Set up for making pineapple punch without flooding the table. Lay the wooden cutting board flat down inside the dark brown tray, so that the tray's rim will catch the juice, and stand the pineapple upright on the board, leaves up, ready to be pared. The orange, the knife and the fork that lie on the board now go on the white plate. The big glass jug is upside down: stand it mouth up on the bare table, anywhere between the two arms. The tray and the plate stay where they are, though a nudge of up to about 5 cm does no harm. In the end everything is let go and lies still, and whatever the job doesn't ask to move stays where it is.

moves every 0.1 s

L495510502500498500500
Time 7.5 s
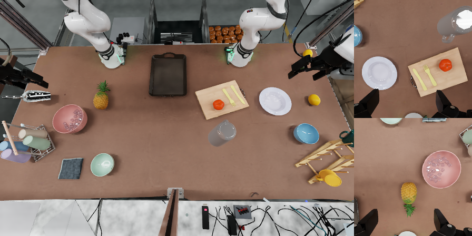C571 R353622327500599511400500497089e361568437 L617618331499600507400498508090e623566443

L489521504500497500500
L480538508499494500500
L472550513499492500500
L464562520498490500500
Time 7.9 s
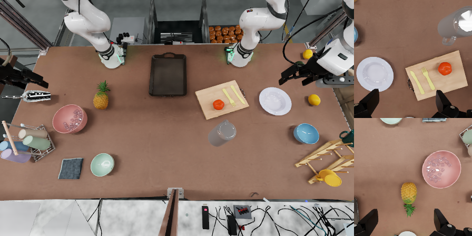C571 R353622327500599511400500497089e361568437 L613629330499600507400499503090e623566444

L460568526498488500500
L458571529498487500500
L458573531498486500500
L458573530497486501500
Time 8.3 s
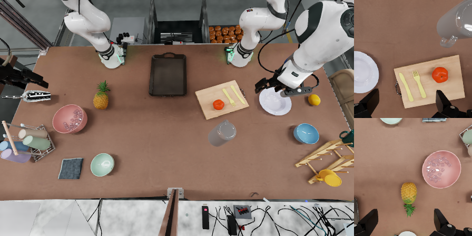C571 R353622327500599511400500497089e361568437 L600651335500600506400501491090e621566447

L459572529497486501500
L460571528497486501500
L460570527497486501500
L460571525498486501500
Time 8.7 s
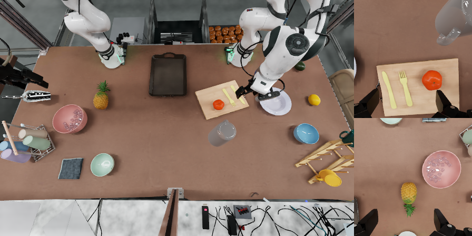C571 R353622327500599511400500497089e361568437 L588674341500600503402501479090e619566447

L459573523498486501500
L459573520499487501500
L460572518499487501500
L465564515500488500500
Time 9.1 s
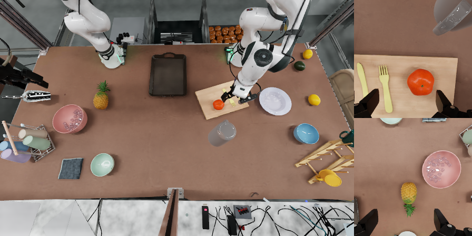C571 R353622327500599511400500497089e361568437 L576696348499600501406499466090e616567440

L470556513500490499500
L478543508499492498500
L483533506499494498500
L491518503498496499500
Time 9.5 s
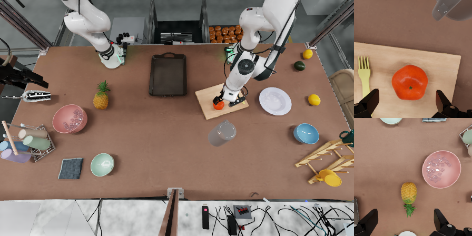C571 R353622327500599511400500497089e361568437 L569711351499600502409500458090e614570431

L496507501
hold
L501497500
L502497501
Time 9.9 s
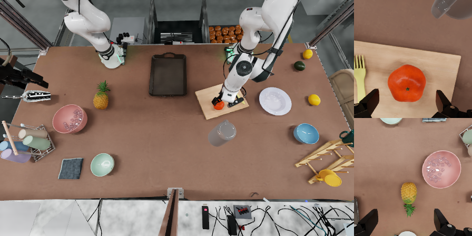C571 R353622327500599511400500497089e361568437 L568712351498600501409499458090e613571429

L502497501
L501497502
L501497502
L501497502
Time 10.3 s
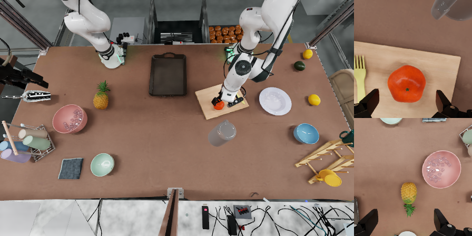C571 R353622327500599511400500497089e361568437 L568712350499600500410500457090e613571429

L502497502
L502498502
L502498501
hold
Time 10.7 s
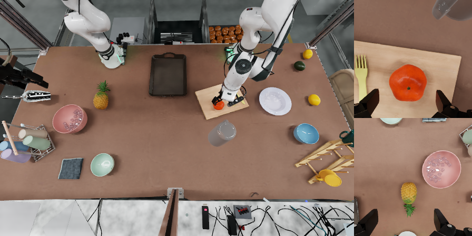C571 R353622327500599511400500497089e361568437 L568712351500600500410500457090e613570430

hold
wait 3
L500510500
L500519501
L500528501
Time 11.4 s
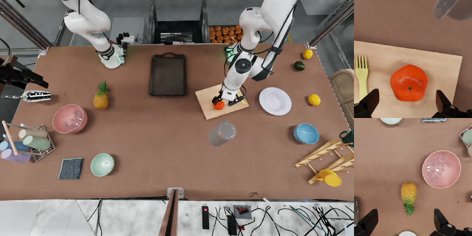C571 R353622327500599511400500497089e361568437 L569713351500600499410500457090e613570430

L499536500
L498539499
L499540498
L499534497
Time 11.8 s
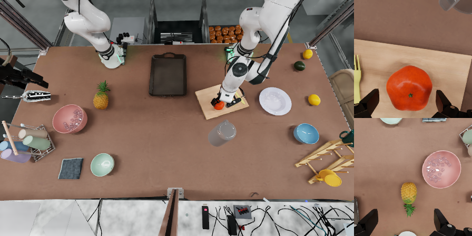C571 R353622327500599511400500497089e361568437 L569721353500600499410499457090e612573424

L499527497
L498520496
L498516495
L497511495
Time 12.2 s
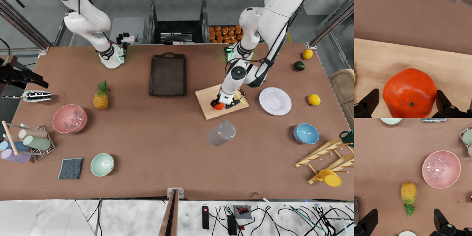C571 R353622327500599511400500497089e361568437 L569726353500600499410499457090e612574420

L497509495
L497508495501500500460
L498507494501500499460
L498507494501500499460
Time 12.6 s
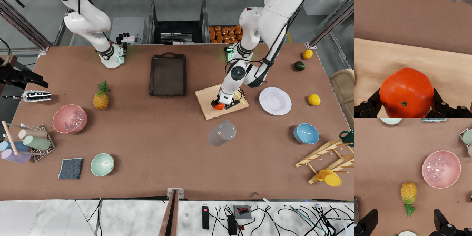C571 R353622327500599511400500497089e361568437 L569726353500600499410499457070e612575420

L498507494501500500460
L498509496502500500460
L498509496502500500460
L498509496502500500460
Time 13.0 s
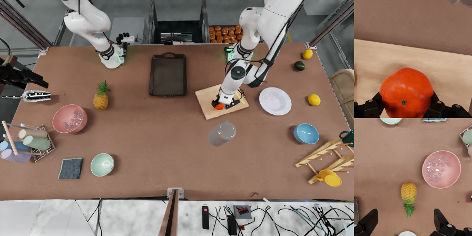C571 R353622327500599511400500497089e361568437 L569726353500600499410500457066e612574420

L498509496
L498509496
L498509496
L498509496
L498509496
L498509496
L498508496
L498508496
L498508496
L498508496
L498509496
L498508496
L498497496
L498486496
L503468497
L508451498
L532450502
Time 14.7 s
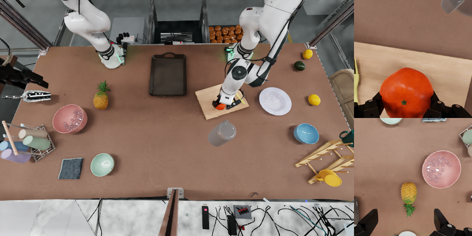C571 R353622327500599511400500497089e361568437 L569722351501600500410501456066e612574422

L555455505
L576469508
L588482512
L591490515
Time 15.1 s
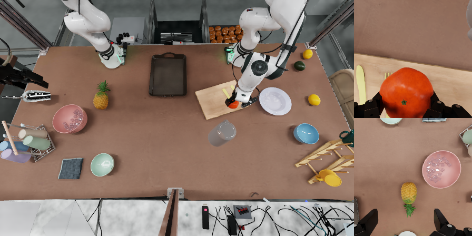C571 R353622327500599511400500497089e361568437 L591712349502600500410502457066e618569434

L588493515
L584493513
L581492511499501503490
L580492510499501503490
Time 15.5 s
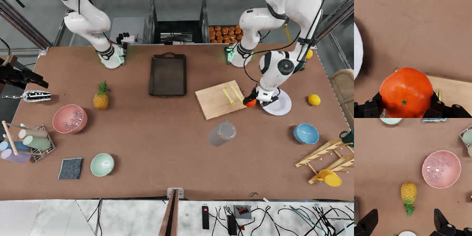C571 R353622327500599511400500497089e361568437 L619712351503600501410503456066e623567438

L580492509499502503490
L581492509499502503490
L581492508499502503490
L581492507498502502490
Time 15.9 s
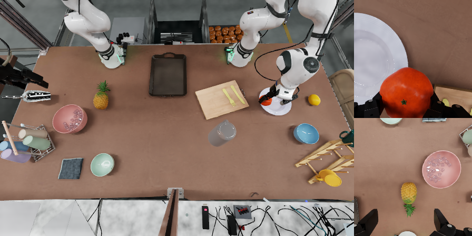C571 R353622327500599511400500497089e361568437 L645712354502600502410502456066e627567439

L581492504498502502490
L576497501499502502490
L571505498
L549522497
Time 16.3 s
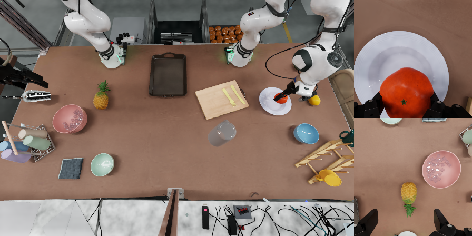C571 R353622327500599511400500497089e361568437 L668710356502600500410502456066e632568438

L530536495501502502490
L512542493500502502490
L503543492500502503490
L501534493500502503490
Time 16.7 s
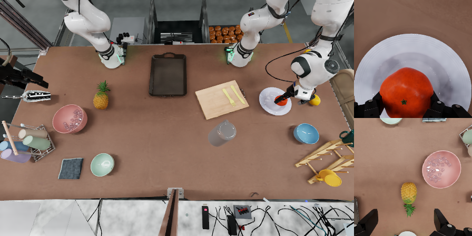C571 R353622327500599511400500497089e361568437 L674722356502600501410502456066e635571428

L500525492499502503490
L500517492499502502490
L500514493498501502490
L500509494499501503490
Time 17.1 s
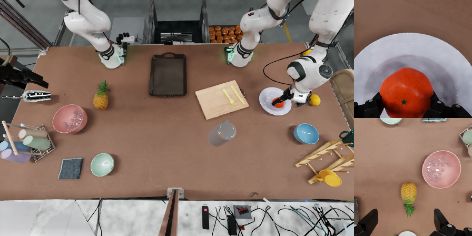C571 R353622327500599511400500497089e361568437 L674728356502600501410503457066e637574422

L500505495499501503490
L500502495499501503524
L500500494498501502524
L500500495498501502524
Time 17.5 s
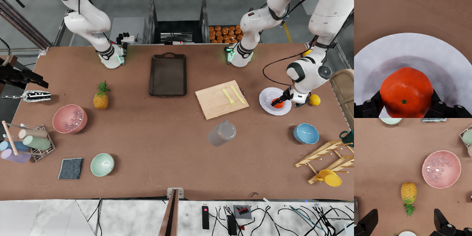C571 R353622327500599511400500497089e361568437 L674728355502600501410502456077e637574421

L500500495499501502521
L500500497499501502506
L501501498
hold
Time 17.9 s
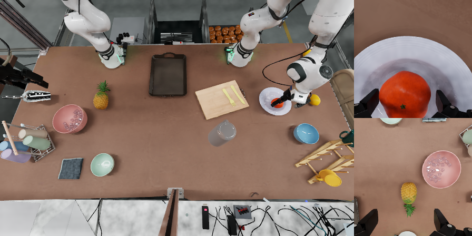C571 R353622327500599511400500497089e361568437 L674728354501600500410500457090e637574421

hold
hold
hold
hold
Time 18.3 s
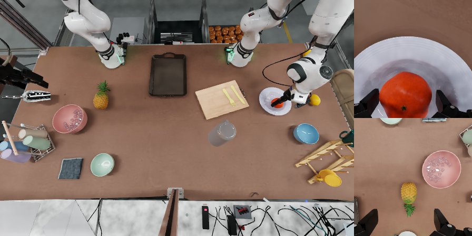C571 R353622327500599511400500497089e361568437 L674729354500600500410500457090e637574421

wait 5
L499488501
L499477501
L496460502
L493444503
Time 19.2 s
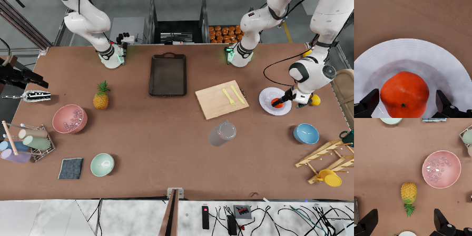C571 R353622327500599511400500497089e361568437 L673725353499600501410499457090e636573424

L471446511500500499492
L450454518500500498492
L429473525500500498485
L417490531500499498492
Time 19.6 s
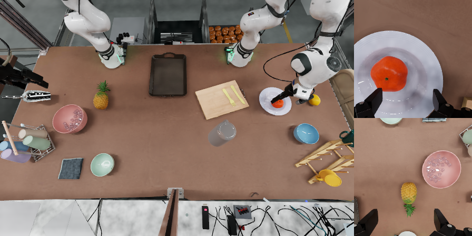C571 R353622327500599511400500497089e361568437 L663713354497600501409498458082e632568435

L414501534500499497485
L417505533499499496491
L420505530498499496484
L422504529497499496491
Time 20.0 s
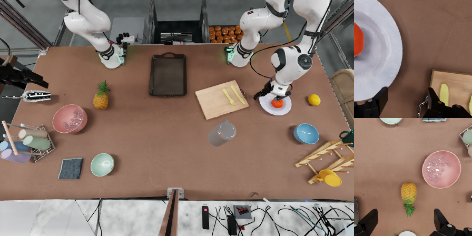C571 R353622327500599511400500497089e361568437 L633716362498600503409499459063e625566443

L423503528497499497484
L423502527497498498492
L425502526497498498486
L427502525497498499493
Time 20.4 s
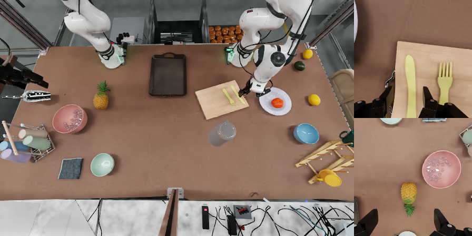C571 R353622327500599511400500497089e361568437 L609718369499600503408501460048e621566446

L436501522497497499488
L445501519497497499494
L459501515497497499493
L468501512497497500500
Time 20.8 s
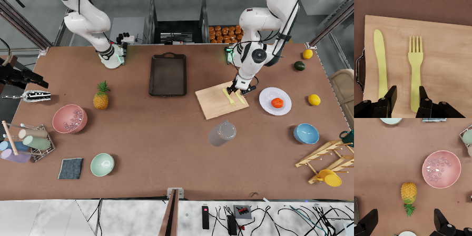C571 R353622327500599511400500497089e361568437 L592718374500600502408501460039e617566447

L481501508498497500500
L491502506498497500500
L496502504498497500500
L498501503498497500500
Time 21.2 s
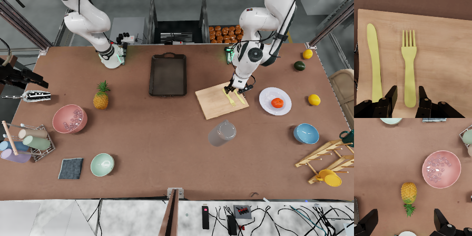C571 R353622327500599511400500497089e361568437 L589718375500600502408501460038e617566447

L498502503498497500500
L498502503498497500500
L498502504498497500500
L499501503
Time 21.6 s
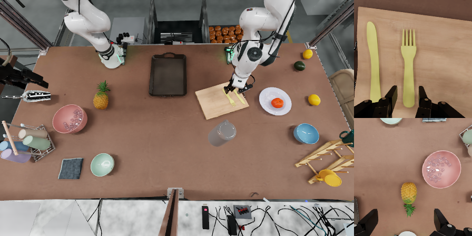C571 R353622327500599511400500497089e361568437 L588719375500600501409500458038e617566447

L500500502
hold
L502498499
L502498499
L502498499
L502498499
L502498499
L501498500
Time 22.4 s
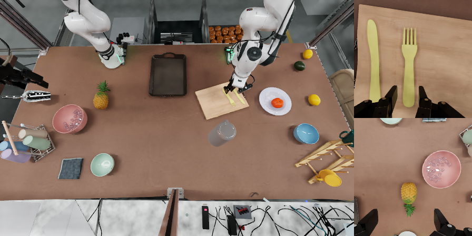C571 R353622327500599511400500497089e361568437 L588719375500600500410500457038e617566447

L501498500
hold
L501498500
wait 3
L502500501
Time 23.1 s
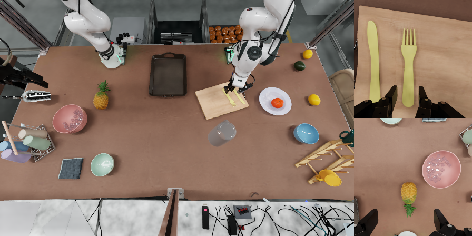C571 R353622327500599511400500497089e361568437 L588719375500600500410499457038e617566448

hold
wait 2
L502509497
L504518494
L503525494
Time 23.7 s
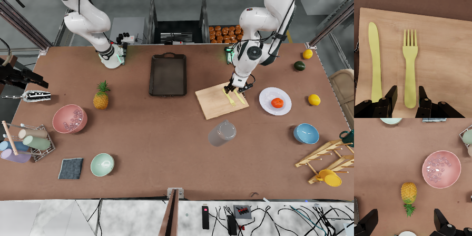C571 R353622327500599511400500497089e361568437 L589719375501600499409500459038e617566447

L501532494
L499531495
L497528496502498501500
L497522495502498501500
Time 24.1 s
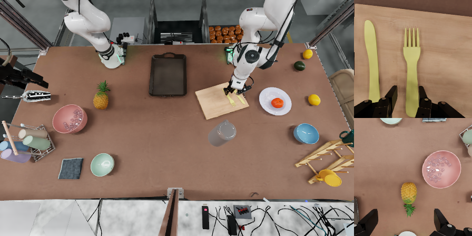C571 R353622327500599511400500497089e361568437 L590725376501600499409501459038e616567440

L496517493502498501500
L496514492501498502500
L496513491501497502500
L496514491501497502500
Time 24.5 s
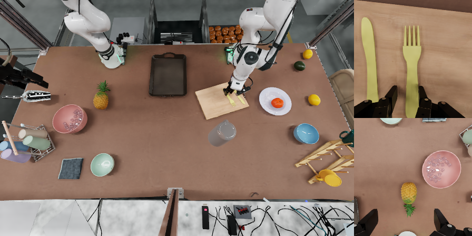C571 R353622327500599511400500497089e361568437 L590727376501600500409501459038e616568437

L496515492
L496515492
L496515492
L496514491
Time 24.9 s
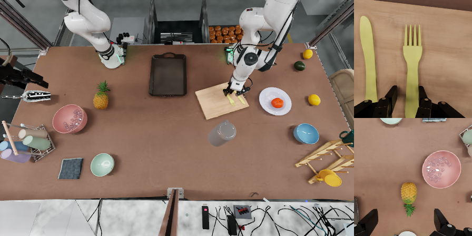C571 R353622327500599511400500497089e361568437 L590729376501600500409501459038e616568435

L495512491
L495511491501498501463
L495511492501498501463
L495511493501498501463
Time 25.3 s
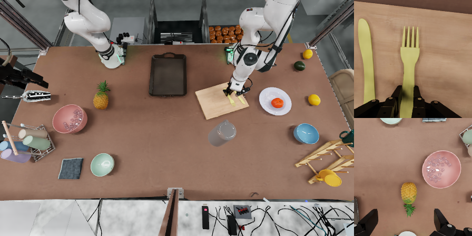C571 R353622327500599511400500497089e361568437 L590729375501600499409501459022e616569435

L497512496502498501479
L497512497502498501479
L497512497502498501479
L497512497502498501490
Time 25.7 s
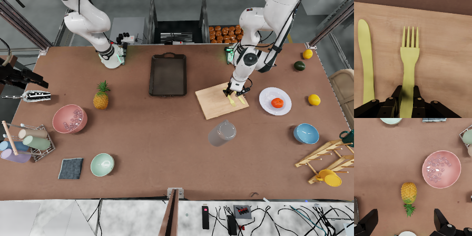C571 R353622327500599511400500497089e361568437 L590729374501600499409501459021e616569434

L497512497
L497512498
L498512499
L498512500
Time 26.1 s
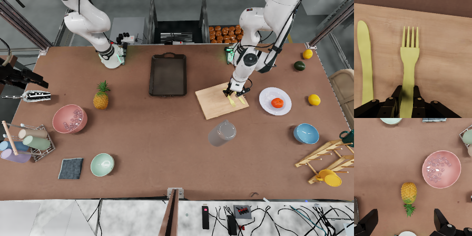C571 R353622327500599511400500497089e361568437 L590729374501600498409500458021e616569434

L498512500
L498512500
L498512500
L498512500
L498512501
L498512501
L498512501
L498500501
L498489501
L499470501
L500452501
L519442497
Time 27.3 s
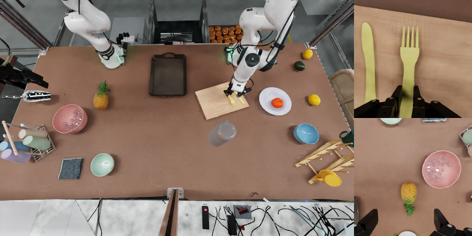C571 R353622327500599511400500497089e361568437 L590724373501600501410502456021e617568439

L536440494
L559455492
L574472490
L582488491
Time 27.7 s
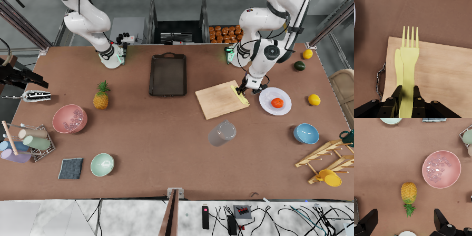C571 R353622327500599511400500497089e361568437 L607710367502600499410501456021e621566454

L584497491
L583499490
L581499487501503501490
L579499483501503501490
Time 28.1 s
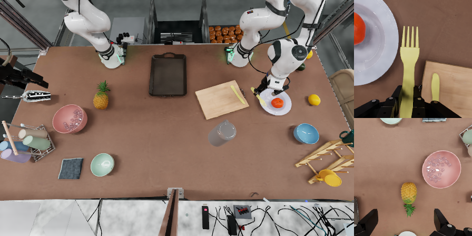C571 R353622327500599511400500497089e361568437 L630709365501600499411500455021e624565454

L578500480502503501490
L567510482502503501490
L556520484503503500490
L533530488503503500490
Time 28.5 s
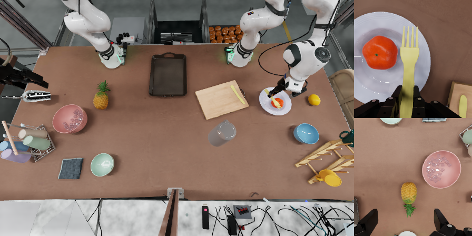C571 R353622327500599511400500497089e361568437 L654710360500600499411500455021e628566446

L515536490502503500490
L504534493502504500490
L500529495501503501490
L499522495501503501490
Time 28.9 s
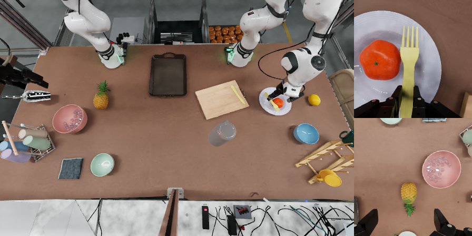C571 R353622327500599511400500497089e361568437 L657718359501600500411501455021e631568436

L498518495500503501490
L497512495500503501490
L497508495500503502490
L496504495500502502516
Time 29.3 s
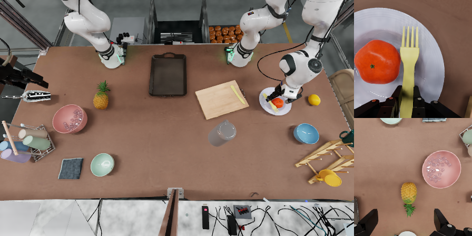C571 R353622327500599511400500497089e361568437 L657722359501600501410502456021e631569432

L496502495499502502516
L496502495499502502516
L496502496500502502511
L496502496
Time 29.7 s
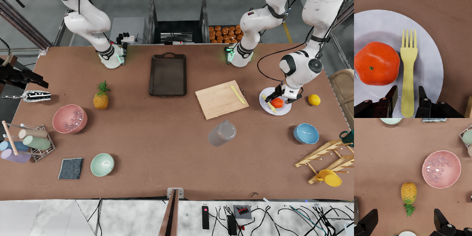C571 R353622327500599511400500497089e361568437 L657722359501600500410501457037e631569432

L496502497
L498502499
hold
hold
